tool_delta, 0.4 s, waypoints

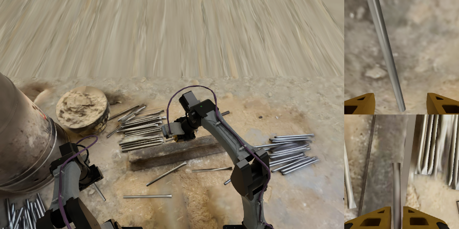R 26 789 338, -48 87 -10, -34 -8 94, 6. L -323 868 170, 1 100 -1, 85 0 53, 40. Camera 937, 1 87 50, 100 -1 0

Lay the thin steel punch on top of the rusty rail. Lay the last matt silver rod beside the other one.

R504482514490502514494 L516485535501503482501
